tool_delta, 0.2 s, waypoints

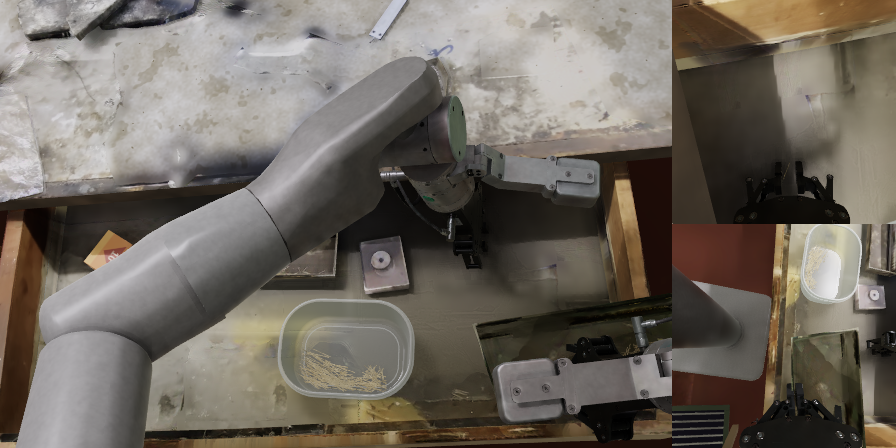R 106 708 110, -43 90 6, -9 -11 99, 2. L 42 829 319, 25 97 -4, -13 -1 -99, 17. Camera 845, -15 91 38, 99 16 0

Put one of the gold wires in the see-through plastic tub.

R500500500500500500498 L499500504500500500499
